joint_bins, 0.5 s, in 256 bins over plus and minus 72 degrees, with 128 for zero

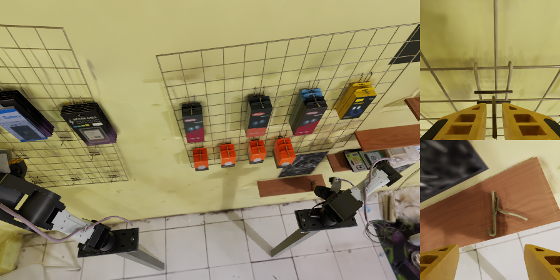R joints -63 190 75 41 -42 -36, 226 -597 -171, 68 13 -72, -22 -91 -37, 53. L joints 66 92 53 -2 55 44, 281 700 359, 92 7 -38, 2 -99 -14, 12. Camera -192 29 1144, 52 -3 -85, -10 -99 -2

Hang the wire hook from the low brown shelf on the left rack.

130 132 131 131 129 131 154 130 127 129 125 131 131 82
